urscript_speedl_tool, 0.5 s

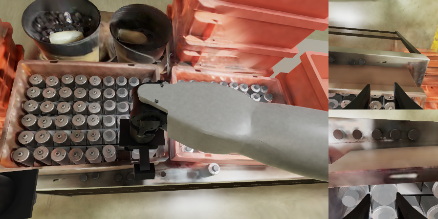R 32 506 138, 0 100 -7, -100 0 -8, 33. L -173 416 1, 2 100 -5, -99 1 -13, 29. Camera 602, 18 88 44, 98 -20 0

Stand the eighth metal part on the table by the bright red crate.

speedl(in_tool([0.001, -0.002, 0.004, -0.01, 0.01, -0.01]), a=5) # right
rq_move(255) # right
speedl(in_tool([0.000, 0.000, 0.000, 0.00, 0.00, 0.00]), a=5) # left
rq_move(171) # left
